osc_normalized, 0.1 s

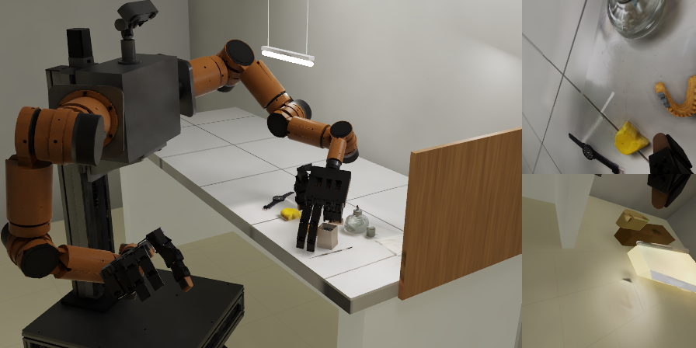R 335 -547 119, 77 0 -64, 1 100 0, 150, tips -94 -46 167, -184 -207 115, -160 -231 111, -37 -90 42, -19 -109 35. L 480 111 52, -33 42 -84, 60 -60 -53, 150, tips -95 48 166, -181 206 116, -157 228 109, -37 91 43, -18 109 36. Camera 949 -1612 854, -33 88 -34, 94 35 0

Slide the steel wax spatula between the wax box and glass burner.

[0.000, 0.000, 0.000, 0.000, 0.000, 0.000, -1.00, 0.000, 0.000, 0.000, 0.000, 0.000, 0.000, 0.000, 0.000, 0.000, 0.000, 0.000, 0.000, 0.000, 0.000, 0.000, 0.001, -0.004, -0.006, 0.000, 0.000, 0.000, -0.99, 0.000, 0.000, 0.000, 0.000, 0.000, 0.000, 0.000, 0.000, 0.000, 0.000, 0.000, 0.000, 0.000, 0.000, 0.000]
